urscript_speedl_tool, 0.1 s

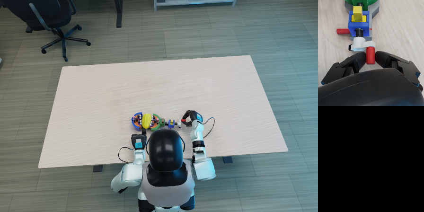R 134 1048 459, -64 77 7, 11 0 99, 13, tips -10 72 124, -9 92 122, -47 42 56. L -112 1054 368, 13 77 63, 16 -64 75, 0, tips 8 77 122, 8 84 125, 46 40 54. Camera 1105, -2 88 47, 100 2 0

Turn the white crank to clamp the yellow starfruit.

speedl(in_tool([0.004, 0.000, -0.008, 0.00, 0.00, 0.00]), a=5) # right
rq_move(255) # right
set_thumb([0.000, 0.000, 0.000]) # right
set_index([0.000, 0.000, 0.000]) # right
set_middle([0.000, 0.000, 0.000]) # right
speedl(in_tool([0.000, 0.000, 0.000, 0.00, 0.00, 0.00]), a=5) # left
rq_move(255) # left
set_thumb([0.000, 0.000, 0.000]) # left
set_index([0.000, 0.000, 0.000]) # left
set_middle([0.000, 0.000, 0.000]) # left
